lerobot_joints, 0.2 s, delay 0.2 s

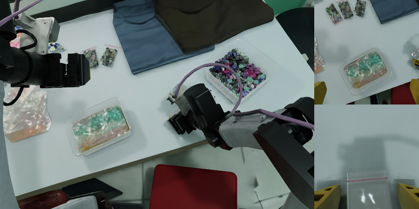R joints 38 104 39 18 -6 -5, 313 31 18, 49 50 -72, 71 -70 -1, 63. L joints 14 77 96 -83 7 11, 274 276 315, 47 -1 -88, 1 -100 2, 94. Camera -4 -2 745, 42 13 -90, 5 -99 -12
{"right_j1.pos": 37.6, "right_j2.pos": 103.8, "right_j3.pos": 39.2, "right_j4.pos": 18.3, "right_j5.pos": -5.6, "right_j6.pos": -5.3, "right_grip.pos": 67, "left_j1.pos": 13.6, "left_j2.pos": 76.5, "left_j3.pos": 96.4, "left_j4.pos": -82.7, "left_j5.pos": 6.8, "left_j6.pos": 10.8, "left_grip.pos": 100}

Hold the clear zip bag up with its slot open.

{"right_j1.pos": 36.4, "right_j2.pos": 96.9, "right_j3.pos": 43.6, "right_j4.pos": 5.0, "right_j5.pos": -5.5, "right_j6.pos": -2.4, "right_grip.pos": 68, "left_j1.pos": 13.6, "left_j2.pos": 76.5, "left_j3.pos": 96.4, "left_j4.pos": -82.7, "left_j5.pos": 6.8, "left_j6.pos": 10.8, "left_grip.pos": 100}
